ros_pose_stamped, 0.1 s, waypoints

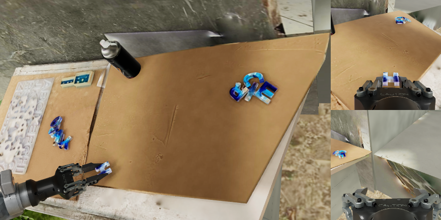R 296 -557 223, 70 41 -58, 51 -86 1, 101. L 264 343 36, 51 -64 -58, -72 -69 12, 34. Camera 175 -202 704, 33 47 -82, 18 -88 -44
right_pose: {position: {x: 0.2965, y: -0.5574, z: 0.2231}, orientation: {x: -0.857, y: -0.239, z: -0.442, w: 0.115}}
right_gripper: {position: 0.1010}
left_pose: {position: {x: 0.2637, y: 0.3433, z: 0.0356}, orientation: {x: 0.827, y: -0.323, z: 0.398, w: 0.231}}
left_gripper: {position: 0.0340}

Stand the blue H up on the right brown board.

left_pose: {position: {x: 0.2750, y: 0.3466, z: 0.0473}, orientation: {x: 0.879, y: -0.284, z: 0.327, w: 0.198}}
left_gripper: {position: 0.0235}
